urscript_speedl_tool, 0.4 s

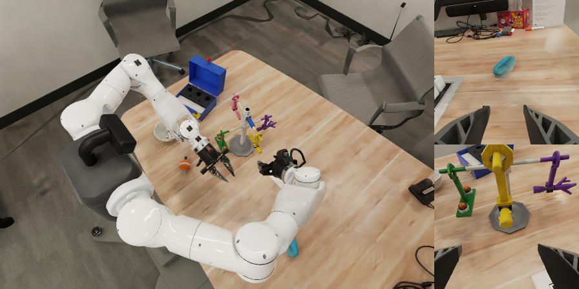R 199 934 478, -35 63 69, 92 12 36, 76. L 45 983 430, 66 38 -65, -73 11 -68, 33. Camera 1146, 0 86 51, 100 0 0

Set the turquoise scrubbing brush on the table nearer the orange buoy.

speedl(in_tool([-0.407, -0.018, -0.100, -0.15, -1.67, 0.32]), a=5) # right
rq_move(18) # right
speedl(in_tool([0.000, 0.000, 0.000, 0.00, 0.00, 0.00]), a=5) # left
rq_move(152) # left
